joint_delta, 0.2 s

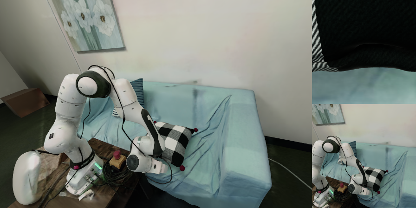R joints -46 35 -17 -141 108 141 -122, 221 -351 63, 54 2 -84, 4 -100 0, 83. Camera -188 -682 884, 71 45 -53, 45 -88 -15

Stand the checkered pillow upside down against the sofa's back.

R505538526539531496498501
